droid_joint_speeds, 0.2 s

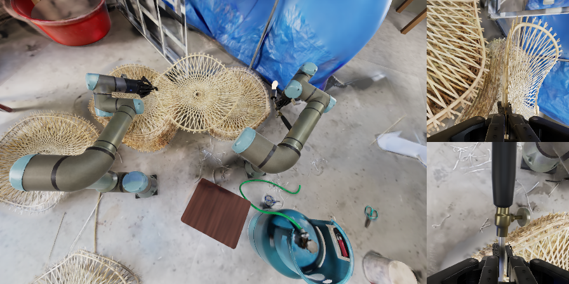R joints 42 -113 109 -83 -91 -55, 303 -533 323, -6 5 -100, -13 99 6, 10. L joints 78 -95 116 -149 -138 123, 495 219 382, 25 -81 -52, 34 -43 84, 3. Camera -199 73 1164, 36 -15 -92, -19 -98 9

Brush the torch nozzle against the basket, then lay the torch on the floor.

[0.62, 0.11, -0.56, 0.65, 0.10, -0.38, 1.00, 0.46, -0.28, 0.19, 0.24, -0.09, 0.21, 1.00]
